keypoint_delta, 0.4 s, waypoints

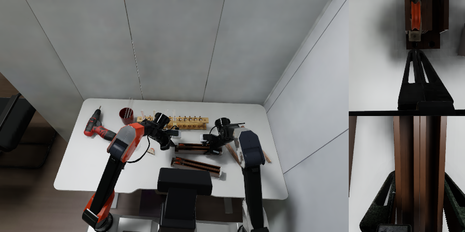R 184 1013 464, -50 86 2, 4 0 100, 42. L 8 1001 480, 57 82 -2, -4 0 -100, 0. Camera 1042, 1 83 56, 100 -1 0

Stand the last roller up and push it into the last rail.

R500500500501500541498500457 L478478498494503455486508558
